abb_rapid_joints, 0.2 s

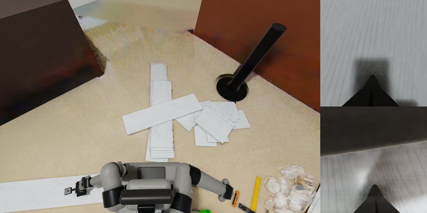R joints 14 74 -49 -72 -3 -57 -15, 82 -275 19, 14 78 -60, 98 -18 0, 0. L joints -7 -8 109 -77 -7 29 -1, 14 584 20, -16 62 -77, 97 26 0, 0. Camera 34 -36 1331, 49 -3 -87, -2 -100 2
T_ROB_R: MoveAbsJ [13.7,73.9,-49.2,-72.0,-2.8,-56.7,-15.2], vmax, fine, tool0;
T_ROB_R: g_MoveTo 0.0;
T_ROB_L: MoveAbsJ [-7.0,-7.7,109.0,-76.8,-7.3,29.2,-0.5], vmax, fine, tool0;
T_ROB_L: g_MoveTo 0.0;

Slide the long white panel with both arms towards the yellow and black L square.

T_ROB_R: MoveAbsJ [13.6,74.3,-48.9,-70.9,-1.5,-56.6,-15.7], vmax, fine, tool0;
T_ROB_L: MoveAbsJ [-7.9,-10.2,110.4,-77.9,-7.5,30.3,0.4], vmax, fine, tool0;
